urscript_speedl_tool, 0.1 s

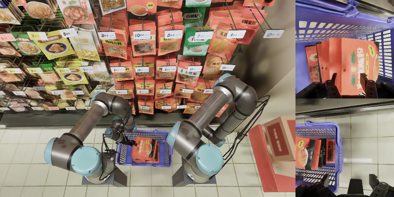R 245 1444 379, -17 98 0, 98 17 -2, 87. L -154 1603 431, 61 78 -12, 77 -62 -15, 53. Camera 1857, -1 87 50, 100 2 0

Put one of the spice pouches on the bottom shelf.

speedl(in_tool([0.002, 0.001, -0.004, 0.00, 0.00, 0.00]), a=5) # right
rq_move(1) # right
speedl(in_tool([-0.001, 0.019, 0.071, -0.12, -0.01, 0.00]), a=5) # left
rq_move(99) # left
